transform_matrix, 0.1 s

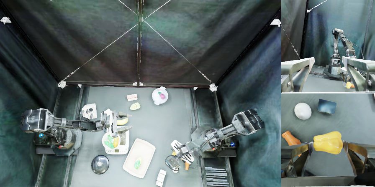R -86 -259 68, -6 10 -99, 73 68 2, 57. L 59 39 281, 10 -96 25, -99 -7 14, 60. Camera -218 4 1217, 43 -2 -90, 1 -100 3
right matrix: -0.679 0.731 -0.064 -0.086 0.724 0.681 0.105 -0.259 0.120 0.025 -0.992 0.068; gripper: 0.057
left matrix: 0.119 -0.988 0.101 0.059 0.261 -0.067 -0.963 0.039 0.958 0.141 0.250 0.281; gripper: 0.060

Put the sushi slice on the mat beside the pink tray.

right matrix: -0.699 0.714 -0.029 -0.095 0.713 0.700 0.044 -0.274 0.052 0.010 -0.999 0.026; gripper: 0.050
